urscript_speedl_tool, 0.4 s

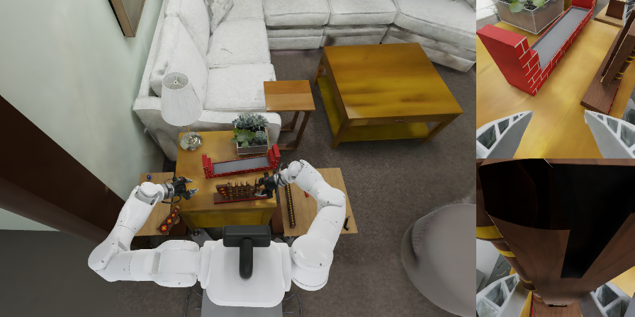R 92 1318 540, -70 71 -7, -11 0 99, 42. L -255 1239 538, 58 68 45, 61 0 -79, 54. Camera 1389, -1 87 50, 100 1 0

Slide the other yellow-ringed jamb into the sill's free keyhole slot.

speedl(in_tool([0.016, 0.000, 0.017, 0.00, 0.02, 0.00]), a=5) # right
rq_move(255) # right
speedl(in_tool([0.000, 0.000, 0.000, 0.00, 0.00, 0.00]), a=5) # left
rq_move(126) # left
